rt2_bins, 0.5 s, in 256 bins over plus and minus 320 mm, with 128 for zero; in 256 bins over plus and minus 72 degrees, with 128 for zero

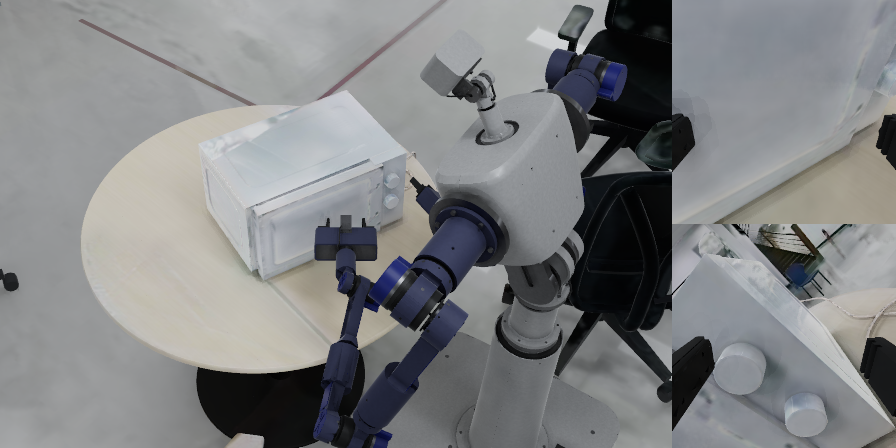R 296 -191 185, 90 -44 -1, -32 -63 -71, 65. L 406 -2 148, 52 -80 -31, -84 -55 1, 82. Camera -456 1331 1802, 38 -57 -72, -83 -56 0

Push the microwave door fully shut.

0 128 128 128 128 128 128 53 116 144 131 128 128 128 1
